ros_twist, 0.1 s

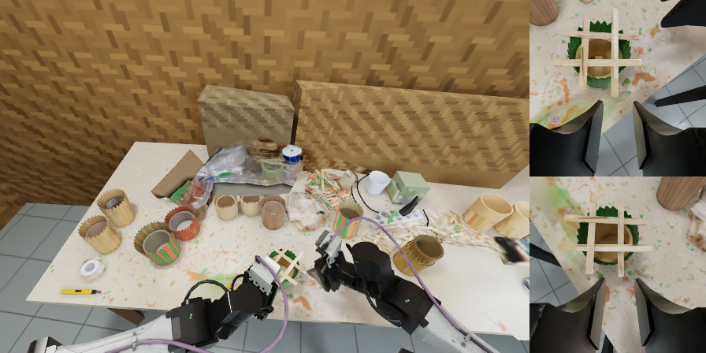R 229 -77 204, 52 69 -50, 80 -60 1, 33. L 169 50 197, 67 -57 -47, -62 -78 8, 33. Camera -43 65 870, 68 1 -73, 4 -100 2

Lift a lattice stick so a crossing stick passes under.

right_twist: {linear: {x: -0.004, y: -0.001, z: 0.001}, angular: {x: 0.00, y: 0.00, z: 0.00}}
right_gripper: {position: 0.033}
left_twist: {linear: {x: 0.000, y: 0.000, z: 0.000}, angular: {x: 0.00, y: 0.00, z: 0.00}}
left_gripper: {position: 0.033}
